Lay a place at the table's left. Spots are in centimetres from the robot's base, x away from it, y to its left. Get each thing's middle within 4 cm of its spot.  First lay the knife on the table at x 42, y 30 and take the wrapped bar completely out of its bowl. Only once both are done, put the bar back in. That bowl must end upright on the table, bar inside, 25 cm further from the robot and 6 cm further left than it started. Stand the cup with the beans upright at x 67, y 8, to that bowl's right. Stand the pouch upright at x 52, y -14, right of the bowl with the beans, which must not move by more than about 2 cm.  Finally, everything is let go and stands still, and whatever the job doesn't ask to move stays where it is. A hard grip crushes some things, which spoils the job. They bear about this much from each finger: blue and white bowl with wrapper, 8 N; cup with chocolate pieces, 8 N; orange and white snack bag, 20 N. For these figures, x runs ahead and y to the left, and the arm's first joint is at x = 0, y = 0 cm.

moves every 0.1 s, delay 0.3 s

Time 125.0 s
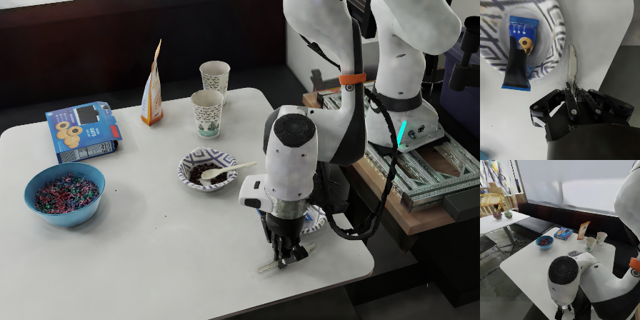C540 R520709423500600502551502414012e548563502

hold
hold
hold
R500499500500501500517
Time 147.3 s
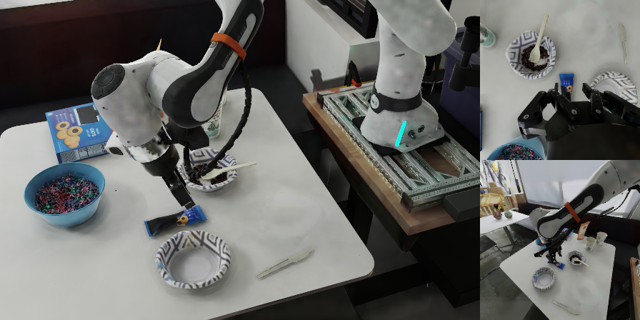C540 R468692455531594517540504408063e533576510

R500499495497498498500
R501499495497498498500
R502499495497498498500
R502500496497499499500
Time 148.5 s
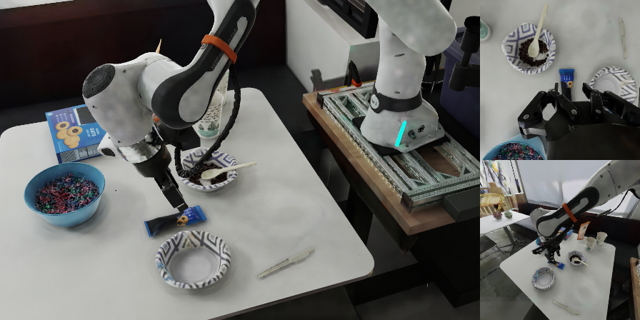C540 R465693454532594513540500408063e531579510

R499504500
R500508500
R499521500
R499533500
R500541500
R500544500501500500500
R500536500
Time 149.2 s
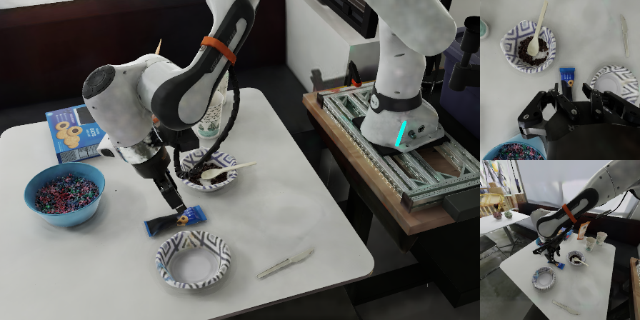C540 R465696454531594513539499408063e531580510

R498526500
R496514499
R495506499
R495502499
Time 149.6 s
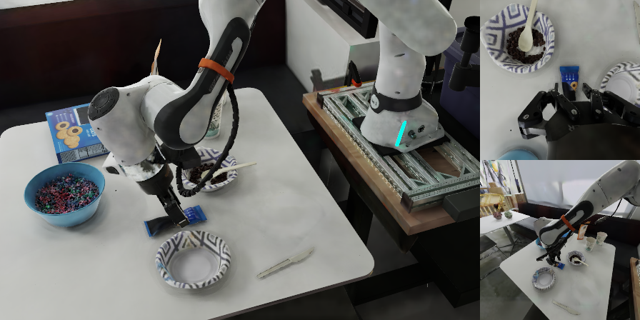C540 R466707454533594512539498408063e528585509

R495501500
R496502500
R497502501
R497502501
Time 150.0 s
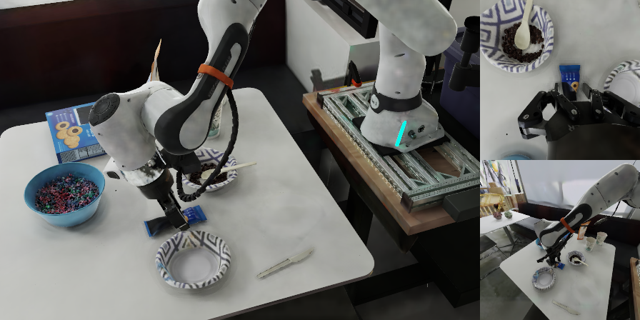C540 R466709454533594512538498408063e527586508

R498502500
R499502500
hold
hold
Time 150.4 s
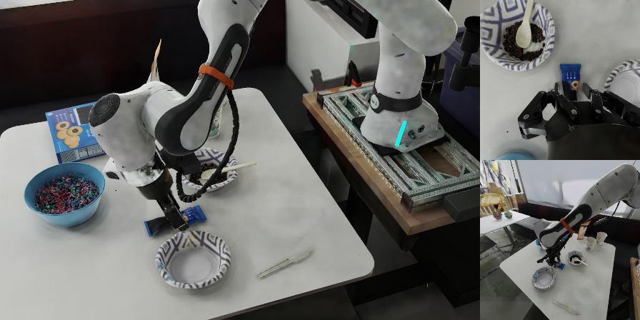C540 R465709454531594513540499408063e527587508

hold
hold
hold
hold
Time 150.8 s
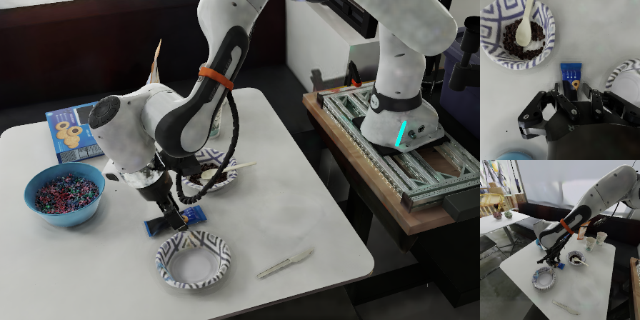C540 R464710454531594513540500408063e527587508

hold
R501499501500500499460
R501499501500500499460
R501499501500500499460
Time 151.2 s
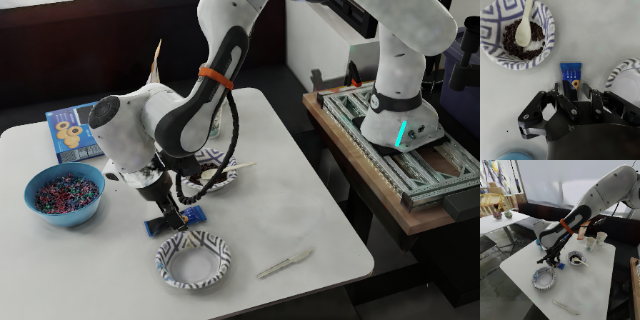C540 R464710454531594513539500408063e527587508

R502500502500500499460
R502502502500500499460
R502502502500500499465
R502502502500500499465
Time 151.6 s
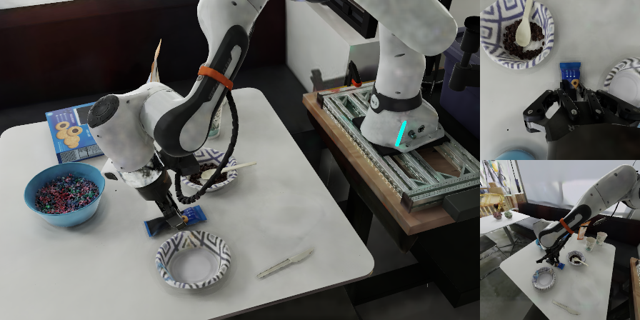C540 R464709453531594513539500408036e527587508

R502502502500500499465
R502502502
R502502502
R502497502
R502492502
R501478501
R500463500
R501448493498498502490
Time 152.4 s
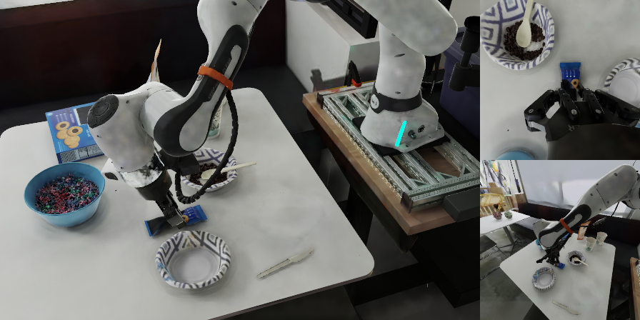C540 R464709454532594514539500408036e527587508

R503436485497496504490
R509442467493490507490
R516453453491484510490
R522469438489478513490
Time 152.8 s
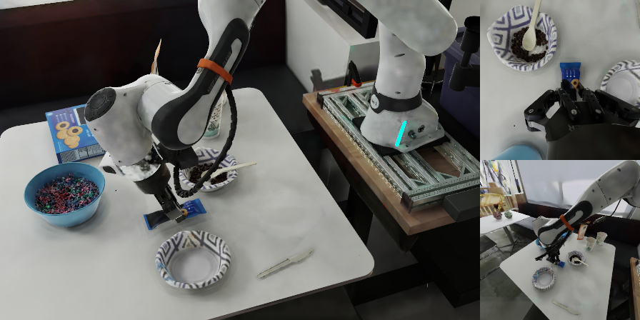C540 R464703454531594515540501408036e529585508

R524481428488473517490
R523492431488473518490
R521498438489474517490
R515510458491480513490
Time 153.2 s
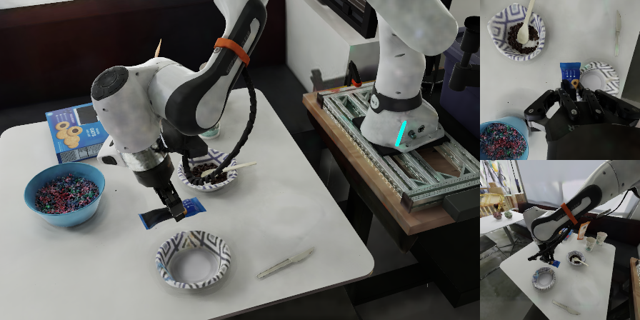C540 R466691439521597510552498414036e534578506

R509520473493485510490
R504527488495491506490
R500533494496494504490
R498528496497496503490
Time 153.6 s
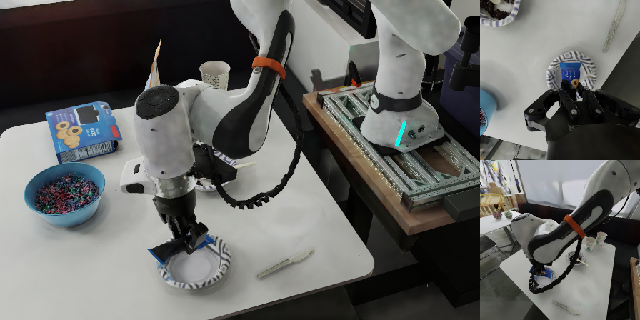C540 R472694420505600504570499428036e537576501

R497522495497496503490
R497510494497497503490
R497500493498497503490
R498498494498497502490
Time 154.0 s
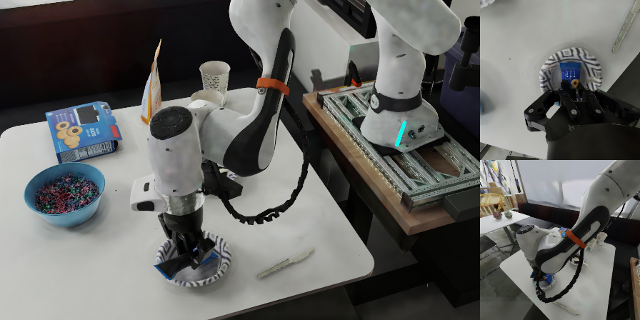C540 R473704419503600502572500431036e536579500

R498498494498497502490
R498498494498497502490
R498498494498497502490
R498498494498498502490
R499498496
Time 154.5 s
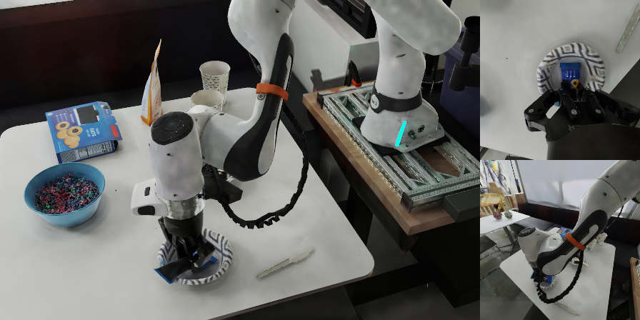C540 R473706419502600502573500431036e535580499

R500498498
hold
hold
R501499502
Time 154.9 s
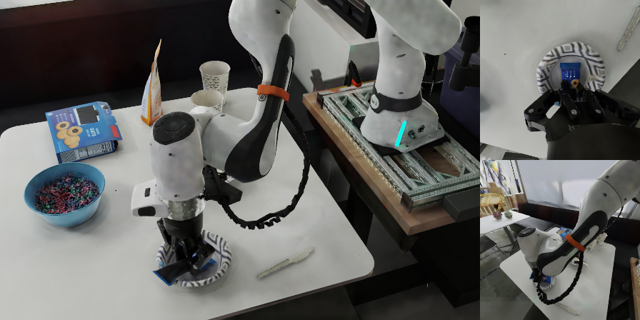C540 R472705418501600500574500433036e535580499

R501499502
R501499502
R501499502
R501499502
R501499502
R501499502
R501498502
R501498501
R501499501
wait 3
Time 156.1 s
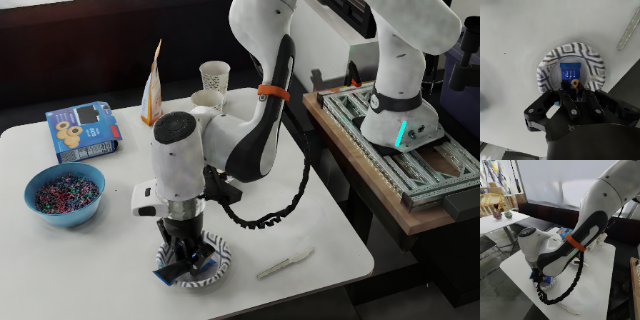C540 R472705418500600500574500433036e535580499

R501499500500500500520
R500499500500500500520
R500499499500500500520
R500499499500500500513
R500494499
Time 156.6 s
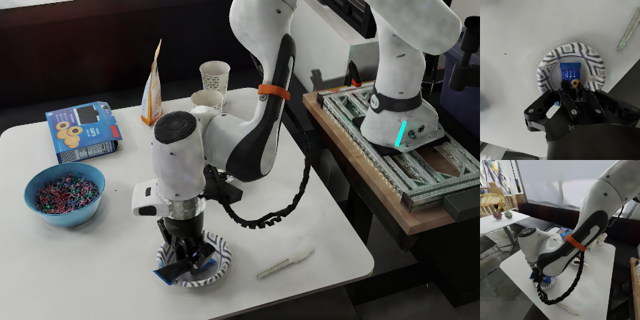C540 R472705418500600500574500433040e535580499

R500489499
R500473500
R502459500
R505445509503497498500
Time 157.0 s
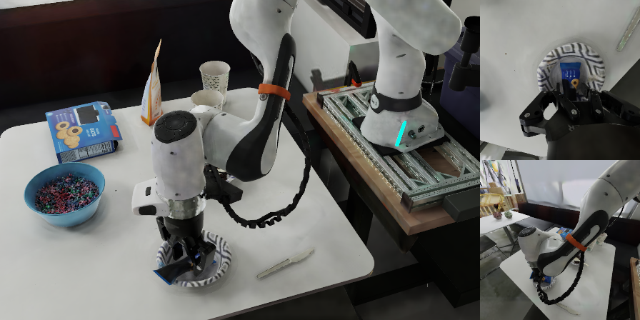C540 R472705418500600500574500433056e536579499

R508437517505494498500
R512447537511488498533
R516461554516483498533
R520482572521477497531
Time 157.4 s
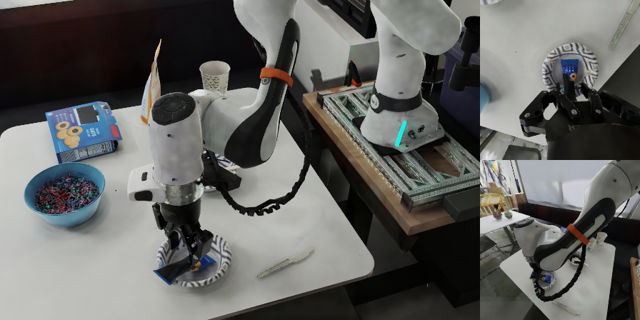C540 R471694418499600500575501434056e539574500

R520497585525473498521
R519506592528470498511
R518508595529468499500
R518506595529468499500
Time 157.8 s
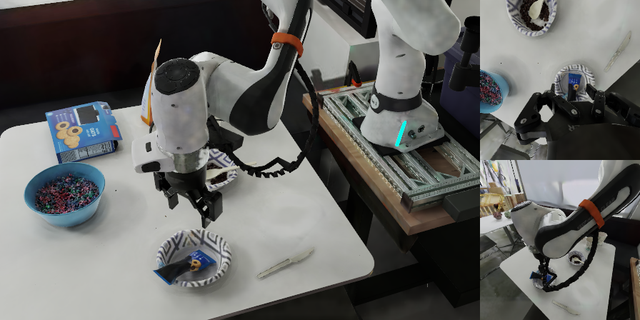C540 R475682436499598519587510451087e546564505

R517502595529467499500
R517500594529467499500
R516498593528467499500
R516498592528467500500
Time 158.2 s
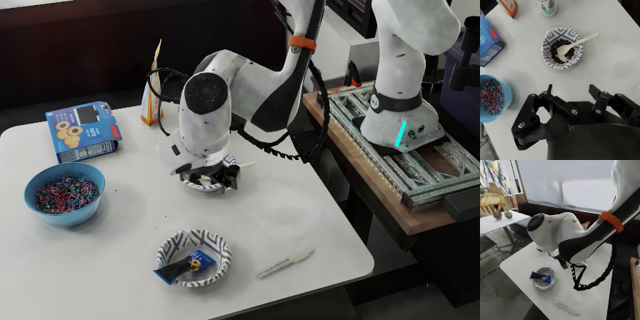C540 R479686461492590542597518481089e550559508

R516498590528467500500
R515498585527467499500
R514499581525468499500
R511499567521471499500
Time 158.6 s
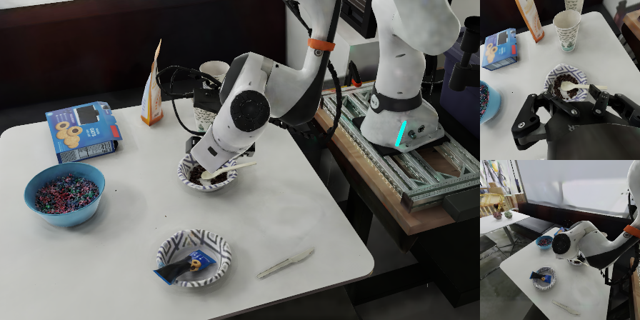C540 R484688490476575562597516518089e556553511

R508498556518475499500
R504497536512481500500
R499496522508486501500
R494495507504491502500
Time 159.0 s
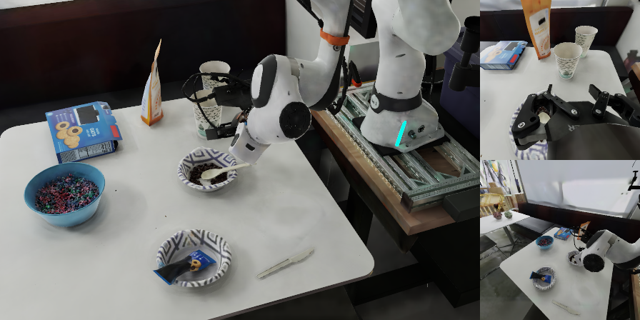C540 R489690517457557570587505549089e561550515

R491494499501495503500
R489494494500497504500
R488494493499497504500
R488495493499497504500
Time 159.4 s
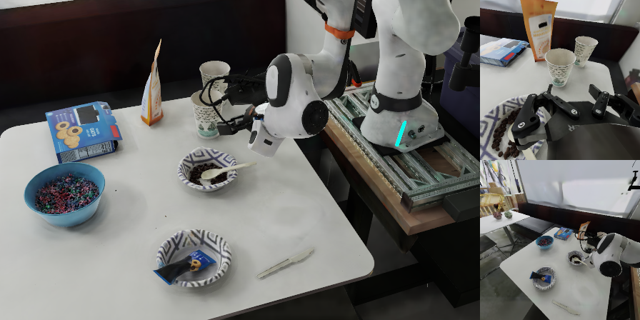C540 R493690527450551570580497560089e562549516

R489495494499497503500
R491496495499498503500
R494498496
R496499497
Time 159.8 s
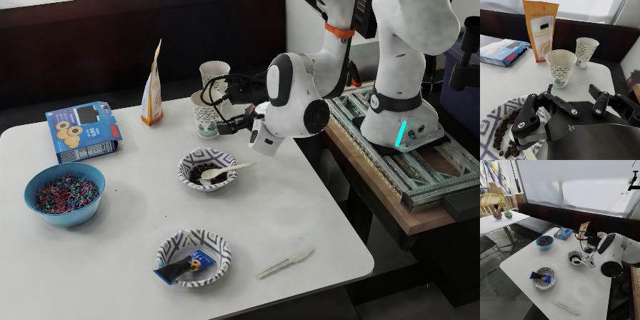C540 R492690526448551569579498561089e563549516

R497500498
R498501498
R498501498
R499501498
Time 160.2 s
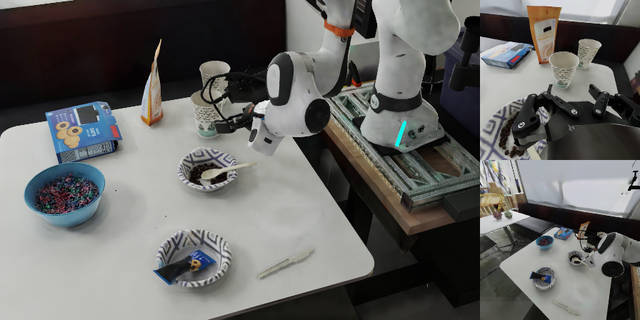C540 R490689526446550568578500562089e563548517

hold
hold
hold
hold
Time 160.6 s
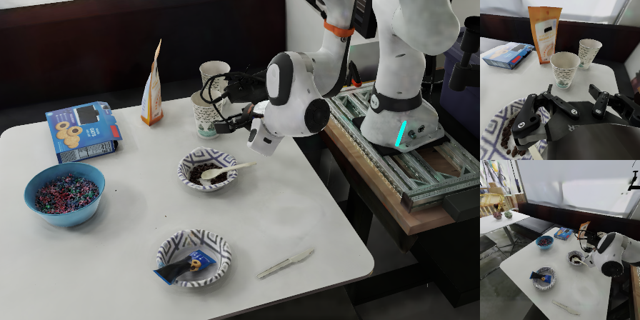C540 R490689525446550568578501562089e563548517

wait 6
R497504503
R494506505
R484513512
R476520518
R471522525
R470523529
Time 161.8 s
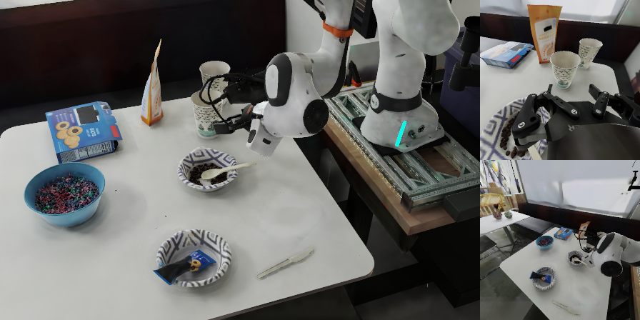C540 R489689526446550568578500562089e561549517

R474520527
R478517523
R483513516
R486509512
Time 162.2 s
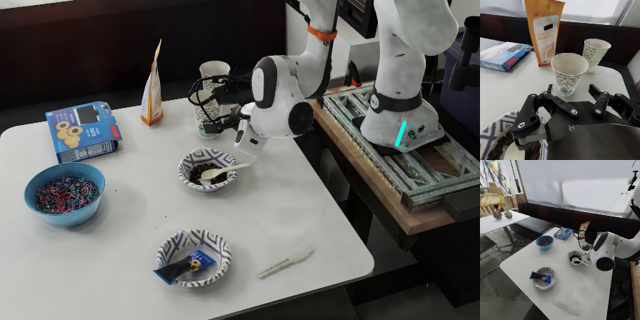C540 R481694533446548569578499562089e555553518

R491507506
R495505502
R498504499
R499503499
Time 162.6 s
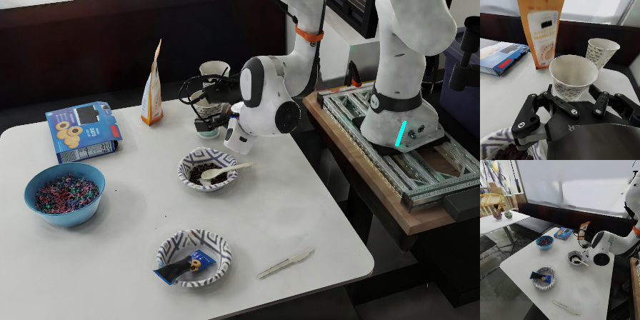C540 R476697539447548569579499561089e550555520

R499503499
R499503499
R499502499
hold
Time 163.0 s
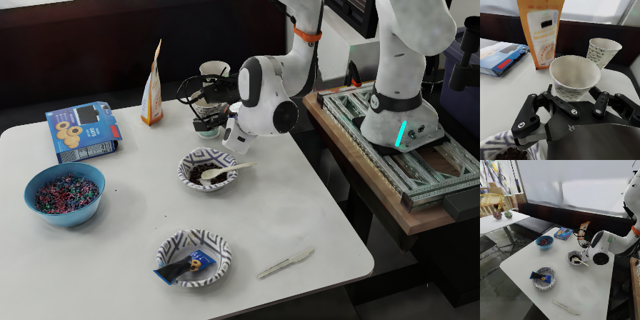C540 R476697539447549569579499561089e550556520

hold
hold
R500498499
hold
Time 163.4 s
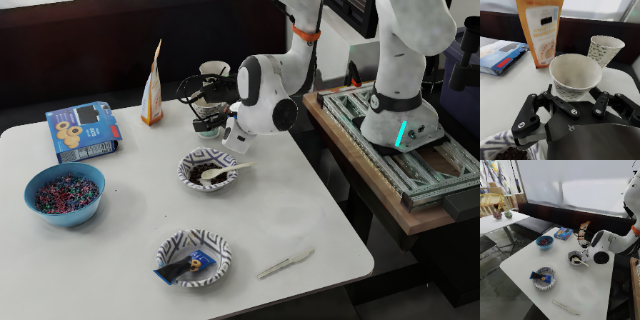C540 R475698540447550568579500562089e550556520

hold
hold
R500498500500500500492
R500498500500500500492
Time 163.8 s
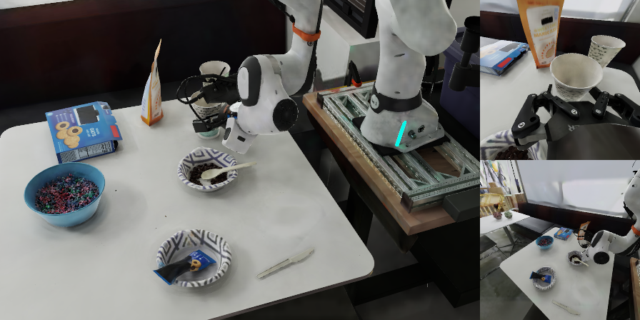C540 R475698539446550568578500562089e550556520

R500499500500500500494
hold
R500494500
R500488500
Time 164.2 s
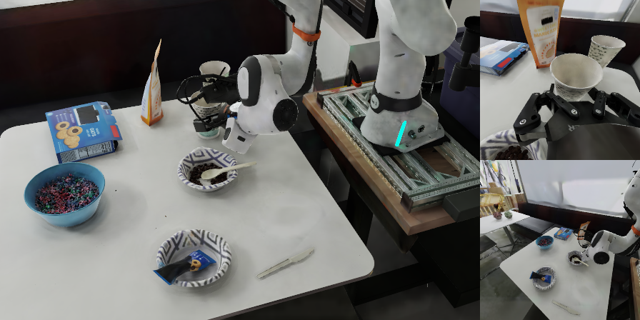C540 R475698539446550568578500562081e550556520

R501481500
R502475501
R505466502
R508458503501501497500
R510461503501501497500
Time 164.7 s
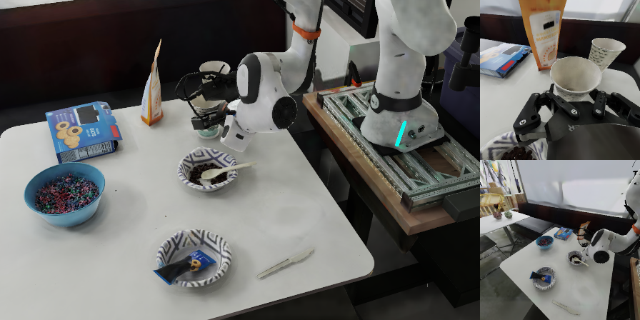C540 R474695539445550567578502562081e552554520

R511466504501501497500
R512479504501501497500
R512490505501501497500
R512497505501501497500
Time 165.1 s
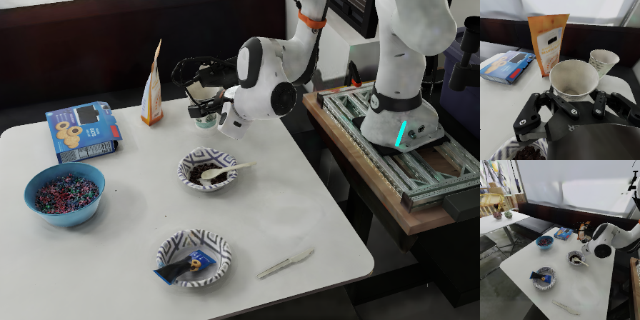C540 R472685538445549567578503562081e559550522

R511500504502501496500
R509501504502501496500
R508500504501501497500
R506499503
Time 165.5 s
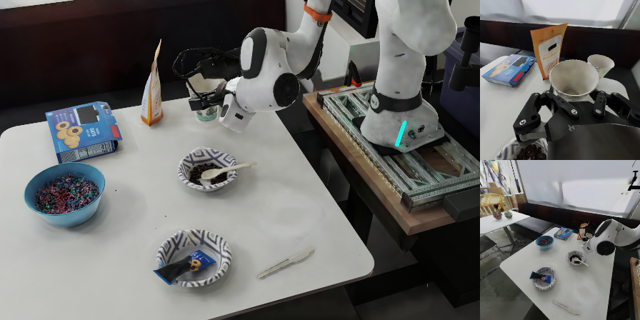C540 R473681538444549567578503563081e563547523

R504498502
R503498502
hold
hold
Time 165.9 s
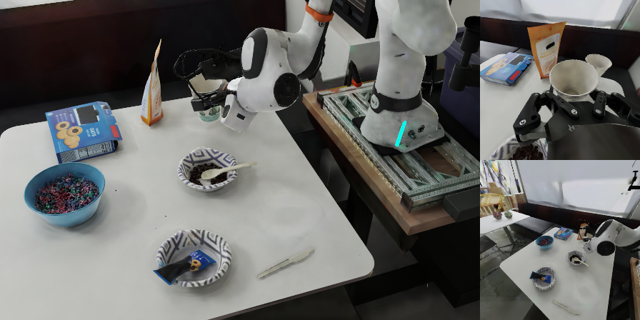C540 R475682539446550568578501562081e564547523

hold
hold
hold
R499501498
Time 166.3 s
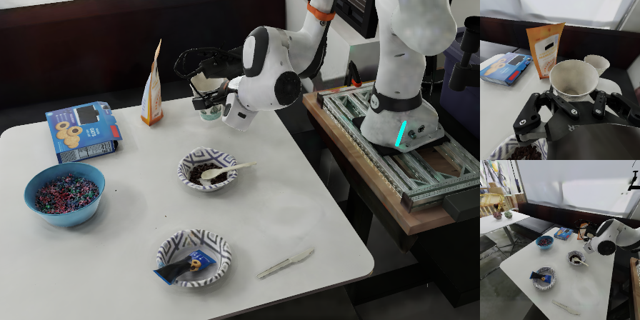C540 R476681539446550568579500562081e565546523

R499501498
hold
hold
hold
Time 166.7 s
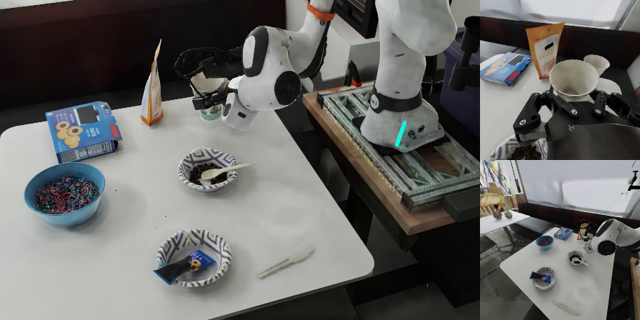C540 R476681539446550568579500562081e565546523

hold
R498499497
R496497493
R492491483
R487485474
R480480458
R475477447
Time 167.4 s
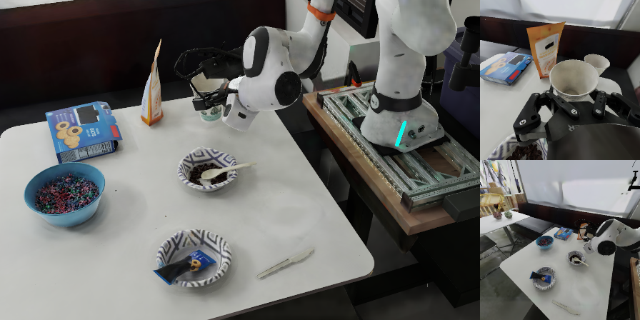C540 R476681538447551568579500562081e565546523

R470480434
R467486425503500501500
R464495420504501500500
R462505418504501500500
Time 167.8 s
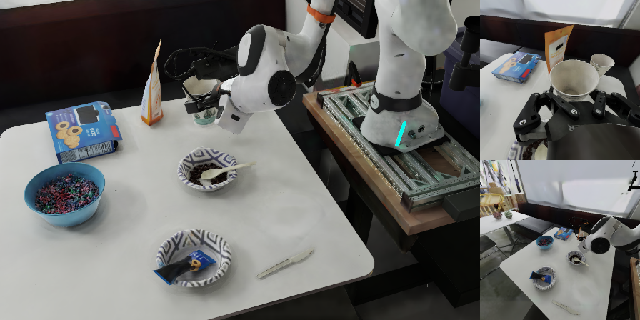C540 R471676526447552566578501562081e565547521

R461511418503502499500
R460514418503503499500
R460514419503503499500
R460513418504503500500
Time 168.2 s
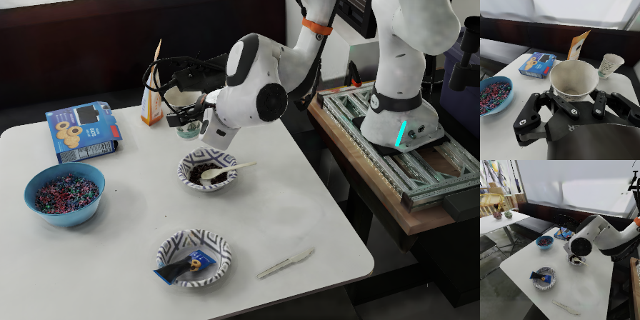C540 R463670502445552565577502564081e561550514

R464521427504503500500
R468529435504503500500
R476545454504504499500
R482557469504504499500
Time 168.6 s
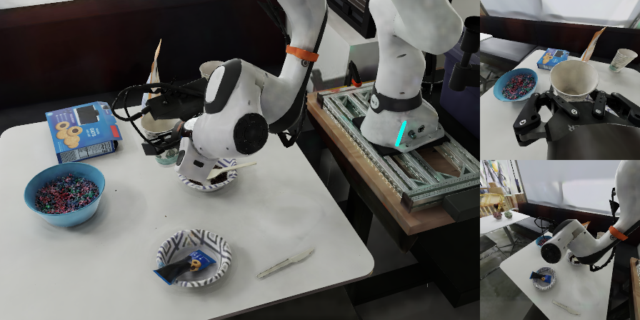C540 R452671478444552565577502564081e551560504

R488558483504504500500
R492553492504503501500
R493541496504503503500
R494531497503502504500
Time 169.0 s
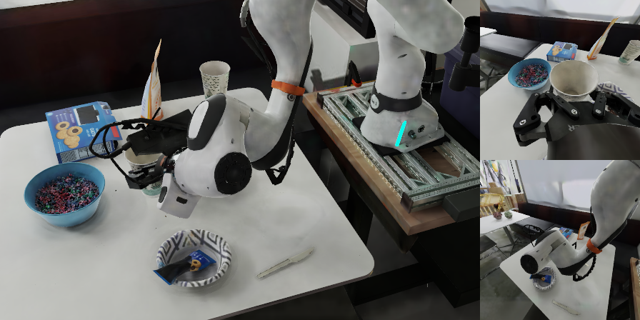C540 R447681464446553565577501564081e543573495

R494523496503501505500
R494519496503501505500
R494513496503500505508
R494510497503500505508
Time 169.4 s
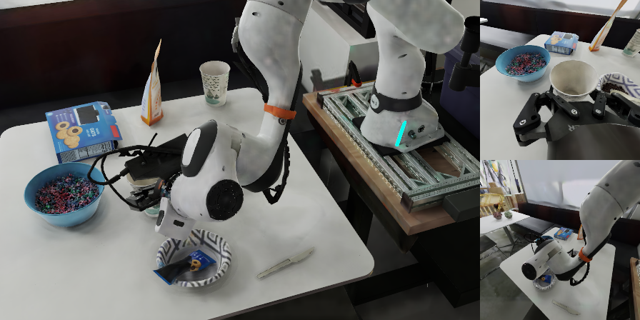C540 R447694463449554567578498562081e538582492

R494507497503500505506
R495505497503500505500
R495505497503500505500
R495505497503500505500
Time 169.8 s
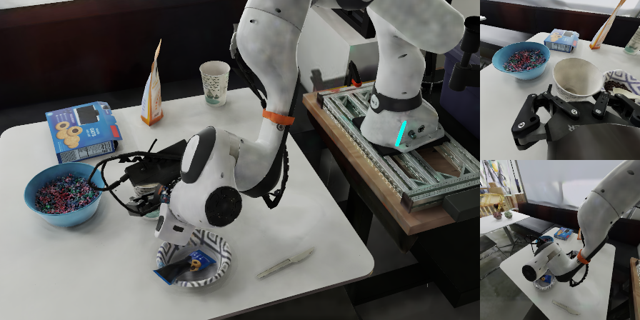C540 R446696463449554567578497562089e538584491

R497506498503500505500
R498504499502501503500
hold
R499499501
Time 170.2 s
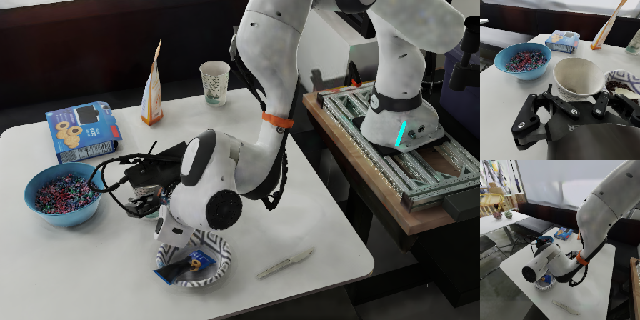C540 R445697463447552567578499562089e538585490

R499497501
R500497502
R501499501
R502499501
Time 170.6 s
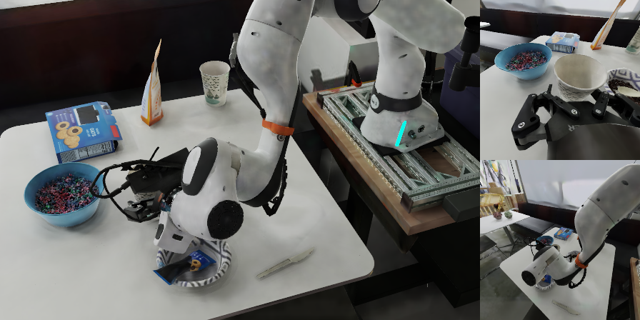C540 R445698462447550568579500562089e538587488

R502500501
R502500501
R502500501
R502500501
R502500501
R502500501
R502500501
R502500501
R502500501
R502500501
R502500501
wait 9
